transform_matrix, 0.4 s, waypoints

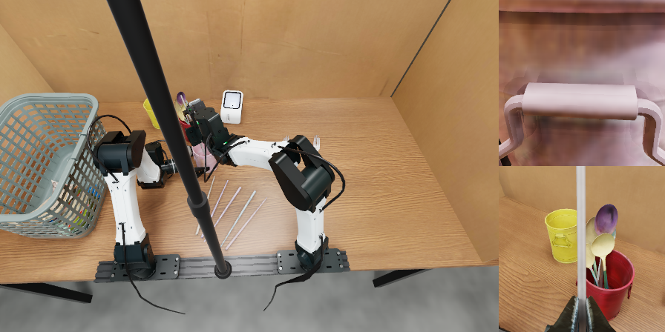R 420 111 216, 79 52 -33, 55 -83 1, 4. L 390 99 35, 32 -93 -14, -94 -33 2, 88. Camera -181 -49 852, 55 -3 -84, -4 -100 1
right matrix: 0.269 0.554 0.788 0.420 0.187 -0.833 0.521 0.111 0.945 0.007 -0.327 0.216; gripper: 0.004
left matrix: 0.064 -0.944 0.325 0.390 -0.131 -0.331 -0.935 0.099 0.989 0.018 -0.145 0.035; gripper: 0.088

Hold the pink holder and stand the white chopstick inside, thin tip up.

right matrix: 0.309 0.522 0.795 0.410 0.192 -0.853 0.486 0.100 0.932 0.003 -0.363 0.166; gripper: 0.000
left matrix: 0.063 -0.944 0.325 0.390 -0.131 -0.330 -0.935 0.099 0.989 0.016 -0.145 0.035; gripper: 0.082
